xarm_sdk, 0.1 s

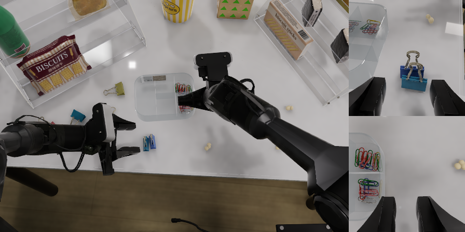R 352 -67 82, 42 5 -91, 12 -99 0, 18. L 259 113 46, 20 -83 -53, -98 -20 -4, 42. Camera 7 6 850, 36 1 -93, 4 -100 0
right.set_servo_cartesian([352.1, -66.8, 82.2, 179.9, -24.8, 7.0])
right.set_gripper_position(171)
left.set_servo_cartesian([258.9, 113.2, 45.6, -175.1, -58.1, -82.4])
left.set_gripper_position(397)

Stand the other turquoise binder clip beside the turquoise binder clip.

right.set_servo_cartesian([352.3, -67.0, 82.3, 179.9, -24.8, 7.0])
right.set_gripper_position(168)
left.set_servo_cartesian([266.8, 149.4, 52.9, -175.6, -57.2, -70.0])
left.set_gripper_position(395)
